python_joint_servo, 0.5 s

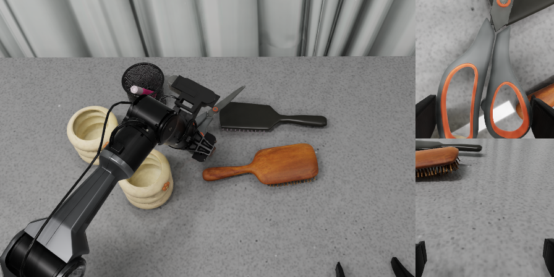R joints 8 -1 0 -6 25 4, 171 -296 41, 94 10 -33, 10 -99 0, 100. L joints -34 114 -114 2 70 -4, 418 40 94, 34 -17 -93, -52 -85 -3, 75. Camera -1 -4 861, 48 1 -88, 0 -100 -1
right.servo_j([0.139, -0.017, 0.007, -0.098, 0.428, 0.076])
right.gripper.move(0.100)
left.servo_j([-0.585, 1.996, -1.982, 0.035, 1.214, -0.064])
left.gripper.move(0.075)

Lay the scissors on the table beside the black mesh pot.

left.servo_j([-0.514, 2.016, -1.987, 0.091, 1.167, -0.155])
left.gripper.move(0.034)
